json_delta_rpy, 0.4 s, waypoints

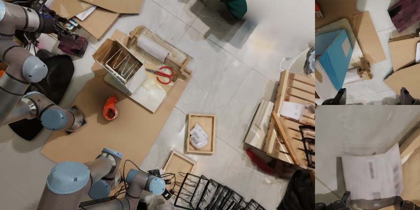R 245 -426 31, -11 -25 -96, 92 -39 -1, 70. L 372 450 427, 49 1 -87, -3 100 0, 88. Camera 453 -96 1204, 5 7 -100, 82 -57 0

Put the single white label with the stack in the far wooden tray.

{"right": {"position": {"x": 120.6, "y": 26.3, "z": 129.0}, "rotation": {"roll": 1.0, "pitch": -0.3, "yaw": -15.2}, "grip": 0.35}}
